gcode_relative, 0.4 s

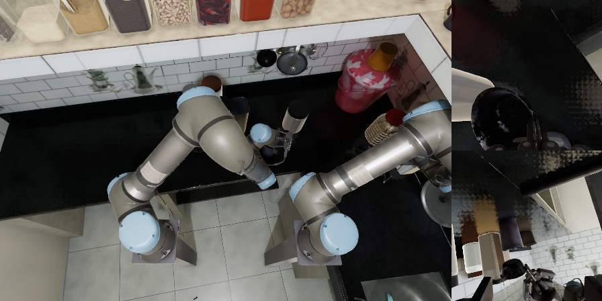R 401 -555 170, 10 93 -34, -96 18 20, 88. L 478 -237 181, 28 -49 -82, -88 21 -43, 4. Camera -126 43 1276, 46 0 -89, 1 -100 0

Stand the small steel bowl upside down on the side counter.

T1 G91 G1 X-0.1 Y1.6 Z-0.6 A-0.1 B-0.1 C0.1 S87.6
T2 G91 G1 X-25.7 Y-96.6 Z5.7 A-15.3 B33.0 C18.7 S0.0
